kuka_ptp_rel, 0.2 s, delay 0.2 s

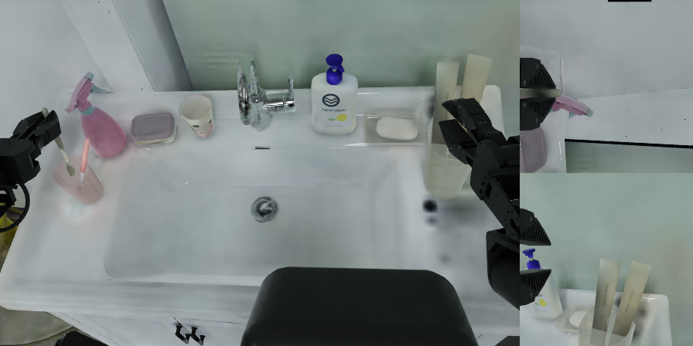R joints -4 -42 20 -150 -112 -42 -61, 483 -174 255, 90 26 -35, -36 1 -93, 29. L joints 13 132 -44 -113 119 -42 -3, 522 546 217, 91 5 -42, 1 -99 -10, 10. Camera -2 6 879, 51 16 -84, 8 -99 -13

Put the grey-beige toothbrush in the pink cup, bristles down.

R: GRIP(30.3)
L: PTP_REL {A1 0.16, A2 -2.70, A3 0.88, A4 1.26, A5 -2.67, A6 1.04, A7 1.49}
L: GRIP(0.0)
